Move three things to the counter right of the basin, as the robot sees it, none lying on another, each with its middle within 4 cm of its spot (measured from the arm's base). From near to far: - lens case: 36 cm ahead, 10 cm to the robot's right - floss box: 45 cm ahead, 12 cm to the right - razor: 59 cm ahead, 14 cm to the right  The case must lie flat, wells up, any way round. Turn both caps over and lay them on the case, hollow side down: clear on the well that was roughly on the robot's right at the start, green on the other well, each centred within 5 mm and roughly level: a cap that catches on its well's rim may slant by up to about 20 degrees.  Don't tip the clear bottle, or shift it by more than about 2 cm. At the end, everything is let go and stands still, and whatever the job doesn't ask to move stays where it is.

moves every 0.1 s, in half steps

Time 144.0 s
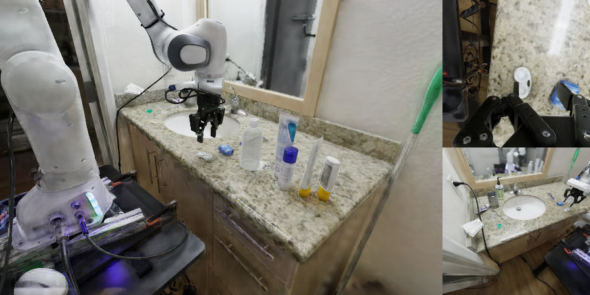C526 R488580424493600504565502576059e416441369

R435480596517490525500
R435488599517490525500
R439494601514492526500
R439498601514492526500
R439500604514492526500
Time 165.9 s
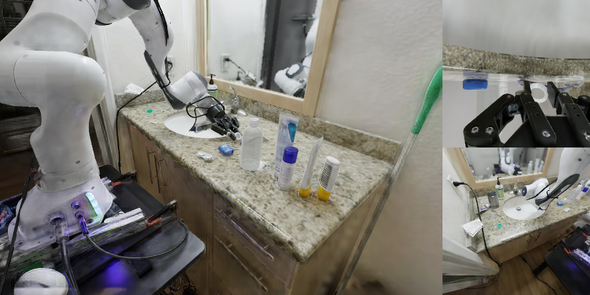C526 R518592453562542434573500569030e424478431

R500498500500500500530
R501498498500500500530
R499498497500500500522
R498500499500500500514
R498500499499500502505
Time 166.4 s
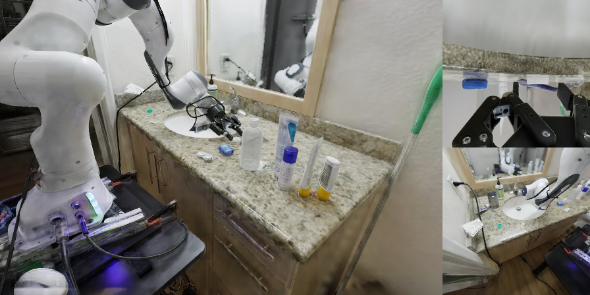C526 R518592453563542434573499569060e424478431

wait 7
R498500499511500512500
R498500499523500523500
R497500501534500532500
R494498494542502542500
R486496488546504547500
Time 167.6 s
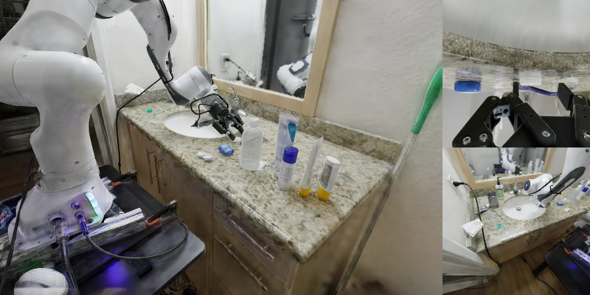C526 R521592455560552439572499570060e427474428

R479496489548504548500
R472498491549502546500
R470500495547502545500
R467502495548502543500
R468502498546502542500
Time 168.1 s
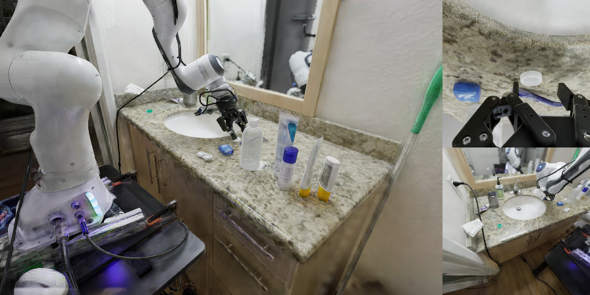C526 R521593454540581457573501569060e434463414

R471502500546500542500
R473500501546500542500
R476500501547502541500
R477498502549502539500
R480496501547502538500
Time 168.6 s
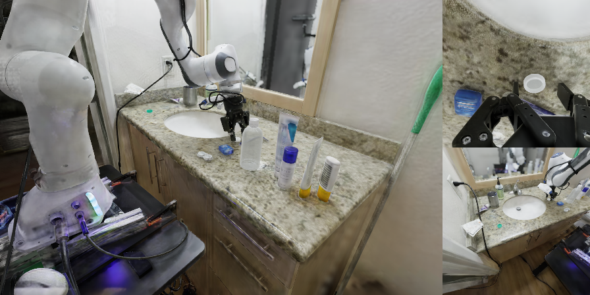C526 R519595454517596479573502569060e440458404

R482494502547502538500
R483494503539502528500
R488496504532502521500
R488494504521502511500
R487494506514502504500
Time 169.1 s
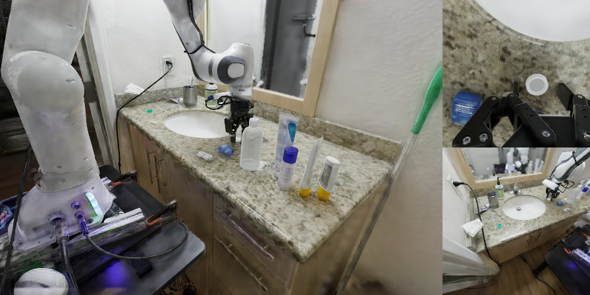C526 R519596453501600496572502569060e445457398

R487492506509504501500
R488492504509504501500
R491492503507504500500
R493490500507504500500
R493490500507504500500
R494490498507504500500
R494490498507506500500
R494490498507506500500
R494490498507506500500
R494490498507506500500
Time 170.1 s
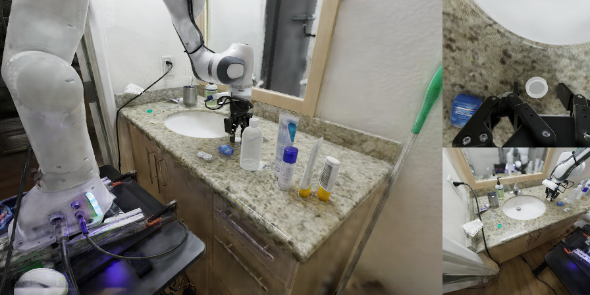C526 R518596454500600497572502570060e445457398

R494490498507506500500
R494492498507504500500
R494492498
R496494499
R497498501
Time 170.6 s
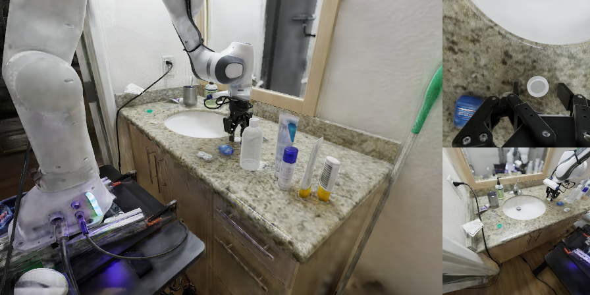C526 R517595454500600499573500568060e444456397

hold
hold
hold
R499500502500500500460
R500500500500500500460
R500500500500500500460
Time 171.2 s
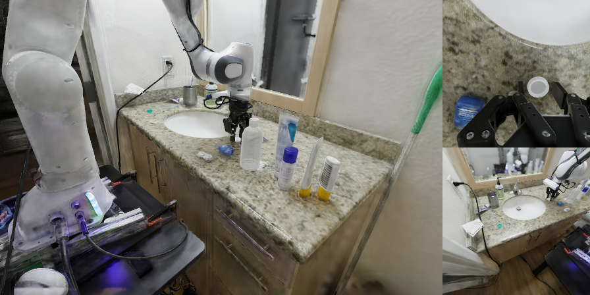C526 R517595454500600500573500568047e444456397

R500500500500500500460
R500500500500500500462
R500500500500500500470
R500500500500500500471
R500500500500500500471
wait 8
R500478500
R500458500
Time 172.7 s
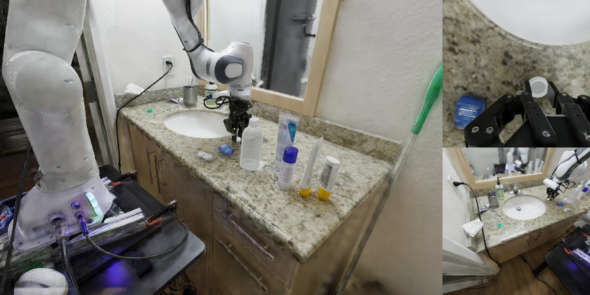C526 R517594454500600500573500568029e444456397

R491440485502498501490
R479430467502496504490
R462440444501494506490
R450452427502494508490
R441468418502494508490
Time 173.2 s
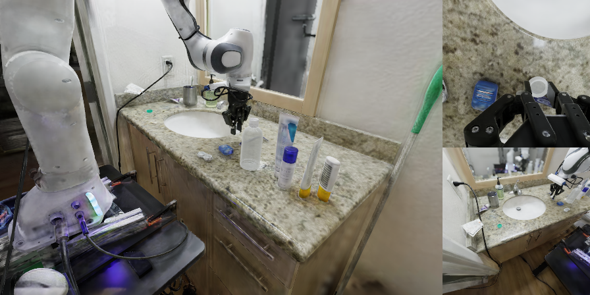C526 R515585448500600503571498570029e438450389

R439478415502494508490
R439486415502494508490
R441488418503494507490
R444490418504494505490
R446492419505494503490
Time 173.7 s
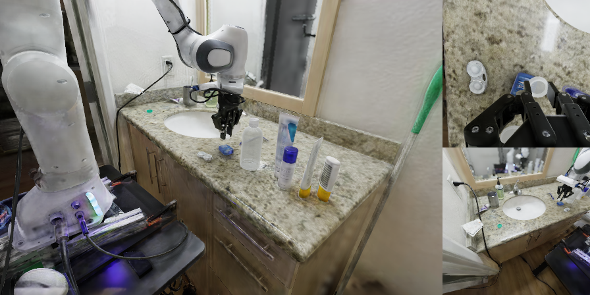C526 R504583433494600504568501573029e430445380

R450492419505494503490
R450494419505494503490
R454496424505494503490
R460498433506496502490
R469498446506496502490
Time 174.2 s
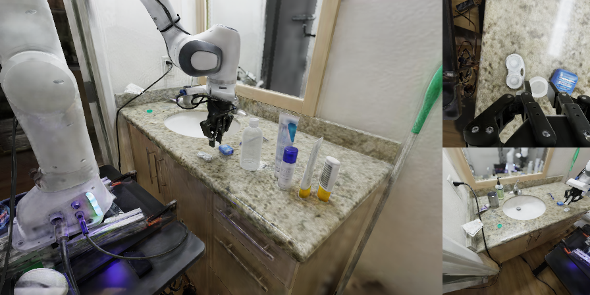C526 R495584419491599506565502576029e423442372

R475500457
R483502467
R489504473
R493504481
R499506487
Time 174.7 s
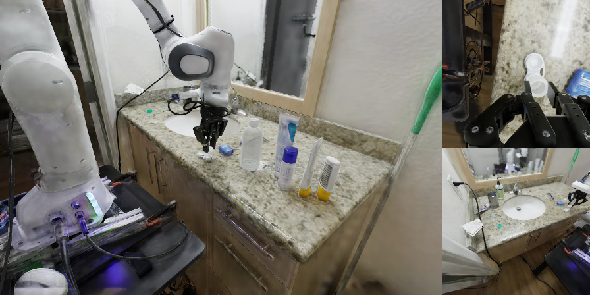C526 R491586413490599507564501577029e420441369

R503510492
R506512494
R509508497
R511510498
R513514499
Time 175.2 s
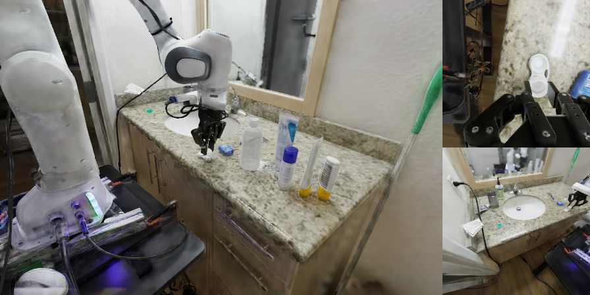C526 R490587413491599507564500577029e420441369

R514512500
R514512500
R513508502
R513506502
R513506502
R513506502
R513506502
R513506502
R513504502
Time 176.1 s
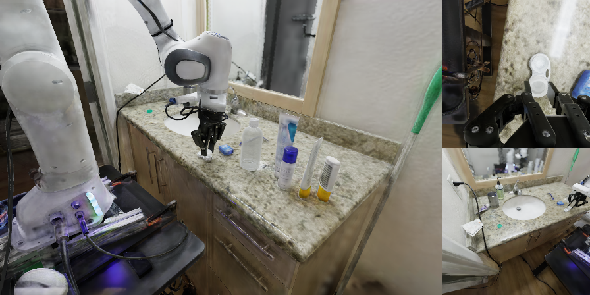C526 R490588412491599508565500576029e420441369

R513504502
R511502505
R510500507
R509500508
R509500508
R509500508
R509500508
R509500508
R509500508
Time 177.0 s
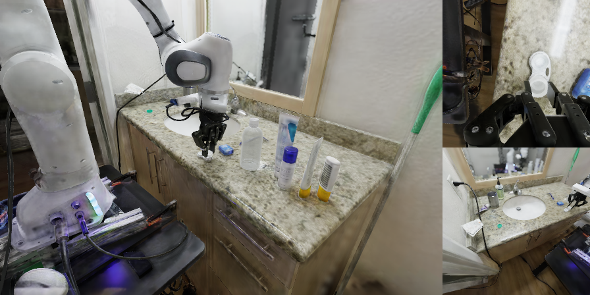C526 R491589412491599507565500576029e421442370

R507500504
R503500502
hold
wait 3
R500506500
R500512500502498501490
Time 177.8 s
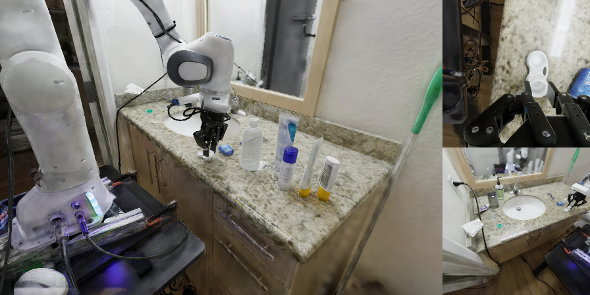C526 R491589413491599508565500576029e422442370

R500512500
R499512502
R499510502
R497506505
R497504505
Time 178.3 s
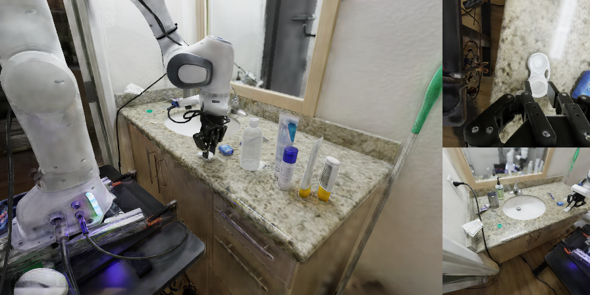C526 R491591413490599508564500577029e423442371

R496504507
R496504507
R495506504
R496508502
R497508501
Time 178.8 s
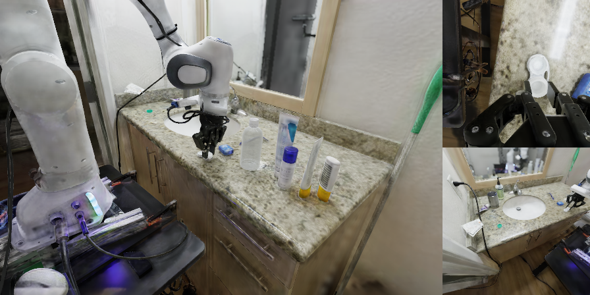C526 R490591414490599508564500577029e424442372

R497510501
R497508501
R497506501
R497504501
hold
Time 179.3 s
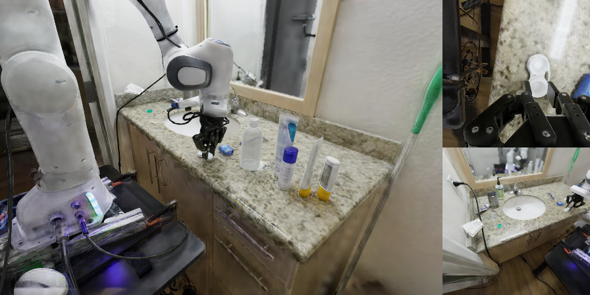C526 R490592414490599508564500577029e424442373

hold
R496502499
R496502499
R496502499
R497502498
R495502497
R495502497
R495502497
R495502497
R495502497499500502533
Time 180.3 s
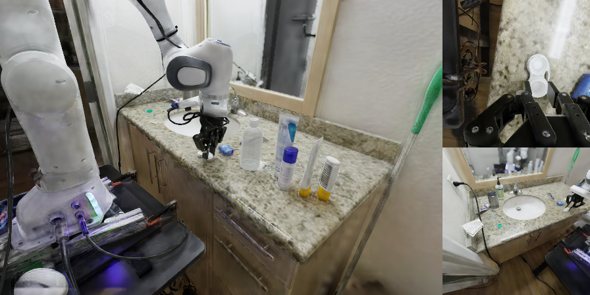C526 R491592414491599508564499577029e424442373

R495502497499500502533
R495502497499500502533
R498500499500500500524
R501498498500502500516
R503496499500502500507
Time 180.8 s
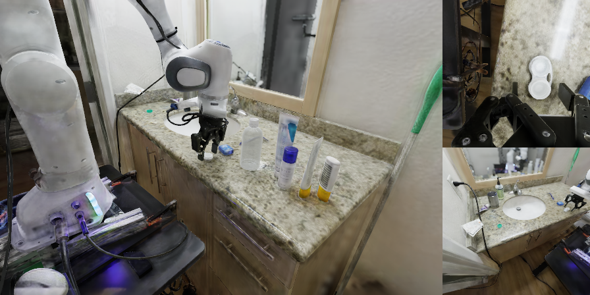C526 R490593414490599508564500577062e425442373

R503496499
R503496499
R503496499
R503496499
R503496499
R503496499
R503496499
R502496501
R502496501
R501496503
R501496503
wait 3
R500474500
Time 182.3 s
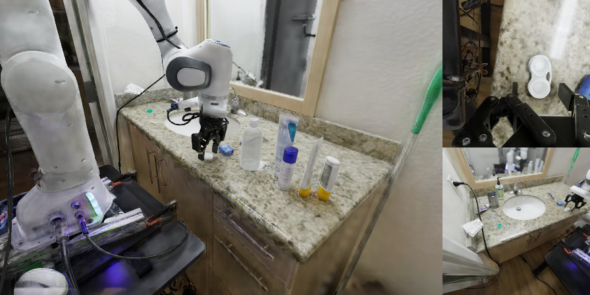C526 R490592414491599508564500576062e424442372

R500450500
R488432514502498504500
R476420525504494508500
R460430543505492510500
R450444558506492513500
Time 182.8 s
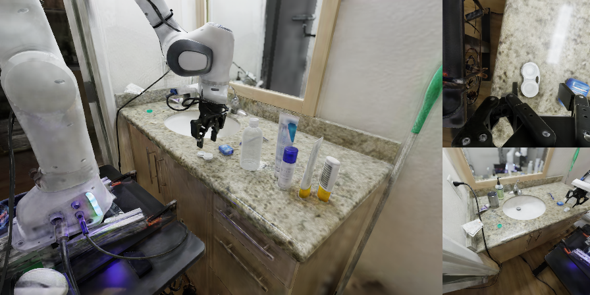C526 R488582419487599511563500577062e417441368

R442466570506494516500
R437482581508494520500
R438494584508494520500
R440500585508494520500
R442504584508492520500
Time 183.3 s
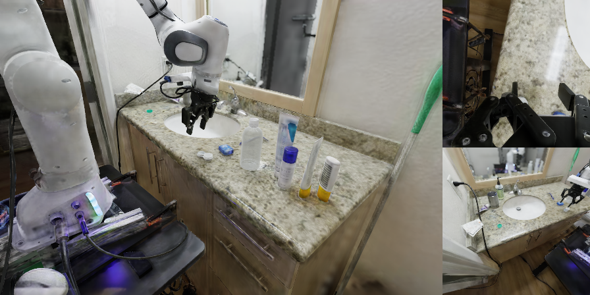C526 R478577431479596516561501579062e415441367

R444508585508492520500
R447512585508490520500
R449512586510490518500
R449512586510490518500
R447512588508490520500
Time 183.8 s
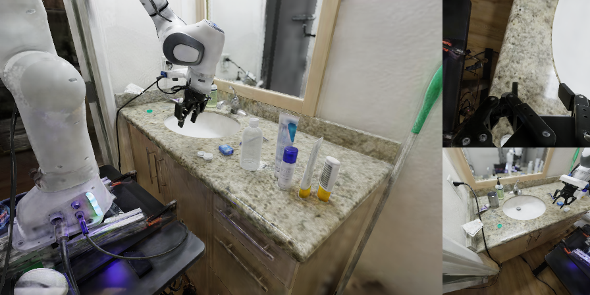C526 R467577446469593521559502580062e417441372

R446512586508490520500
R447514588508490520500
R449514586510490518500
R449514586510488518500
R449514586511488519500
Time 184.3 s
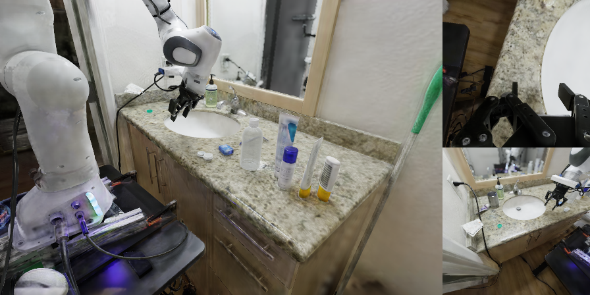C526 R456576463458587525556503583062e421443380

R447514588511490519500
R447514588511490519500
R447516588510490518500
R447516588510490518500
R447516588510490518500
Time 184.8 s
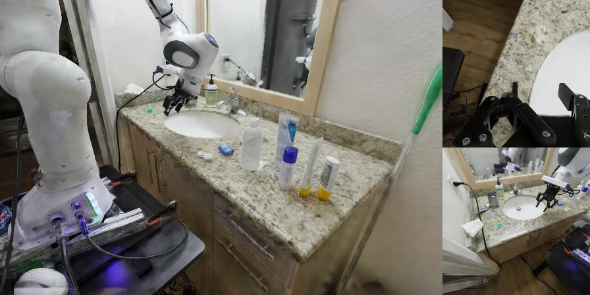C526 R445576479448581528552504585062e424445387

R447516588510490518500
R449518589510490518500
R449518589511492519500
R449518589511492519500
R449520589511492519500
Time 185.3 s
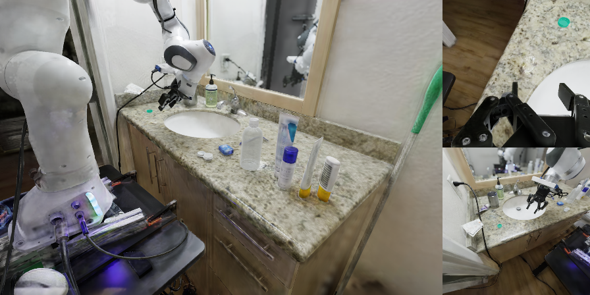C526 R435575494439573531549504587062e428449396

R447520588510490518500
R447520588510490518500
R447520588510492518500
R448522590510492518500
R449522589511492517500
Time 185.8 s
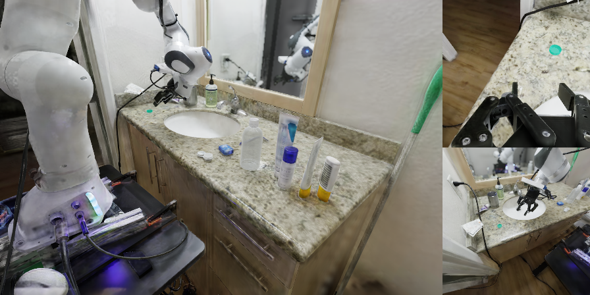C526 R425575509431564532545503589062e431455405

R449522589512492518500
R448524590511492519500
R447526588511492519500
R449530589510492518500
R449536586511492517500
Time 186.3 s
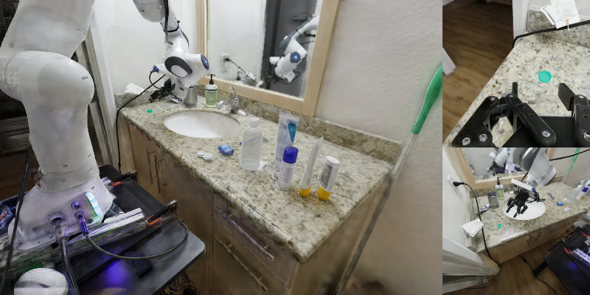C526 R415575524423555534541502591062e434462414

R450540580509494515500
R460540565508494513500
R467546550507494512500
R475548538507496512500
R480550530506496509500
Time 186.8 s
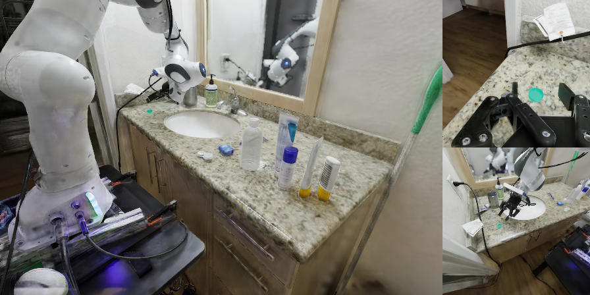C526 R408577533419548534539501592062e437470421

R482548524504496508500
R485544519503496507500
R486542515504496505500
R489540510504498505500
R488542507504498505500
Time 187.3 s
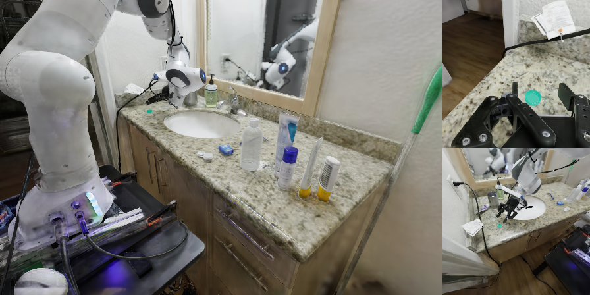C526 R406581537417545534538501592062e438475425

R488544504504498505500
R489542502
R492538502
R494532501
R496528499
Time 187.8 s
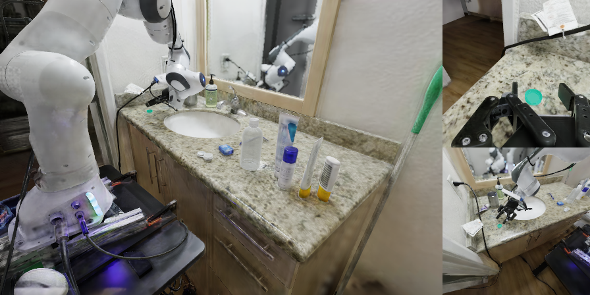C526 R405584537416543534538500593062e439478426

R496524499
R495524497
R495524497
R495526497
R495526497
R495526497
R495526497
R495526497
R497524498
R498518499
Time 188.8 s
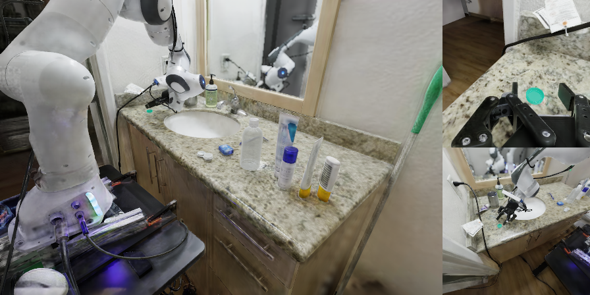C526 R404586537416542534538500593062e439479427

R500510500
hold
hold
hold
hold
hold
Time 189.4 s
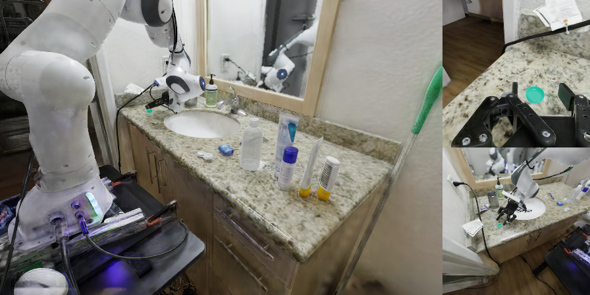C526 R404587537416542534537500593062e439480427

hold
hold
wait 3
R497506501
R492514502
R490520505
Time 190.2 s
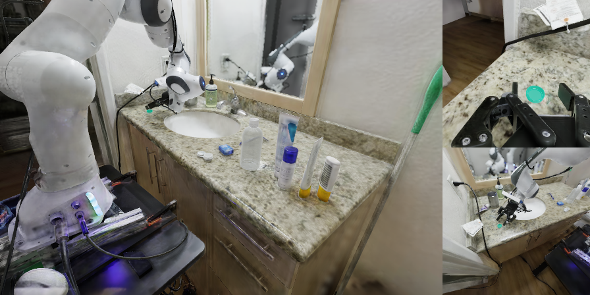C526 R404587537416542534537500593062e439480428

R488524504
R488528507
R492528509
R495528511
R497528512
